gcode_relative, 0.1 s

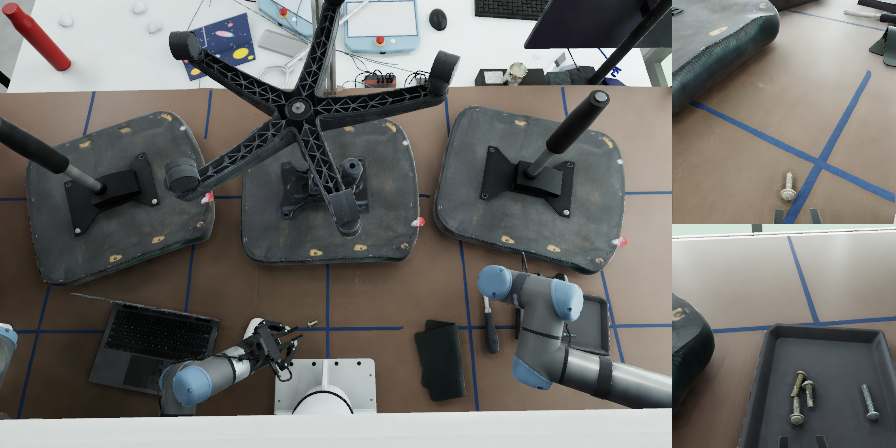R 251 -603 56, -8 -73 -67, -99 11 0, 21. L 187 82 43, 36 -65 -67, -87 -49 0, 21. Camera 124 -29 1131, 32 0 -95, -2 -100 0

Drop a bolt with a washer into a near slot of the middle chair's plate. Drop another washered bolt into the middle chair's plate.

T1 G91 G1 X-0.3 Y0.4 Z0.0 A0.0 B0.0 C0.0 S21.1
T2 G91 G1 X0.0 Y0.0 Z0.0 A0.0 B0.0 C0.0 S20.8
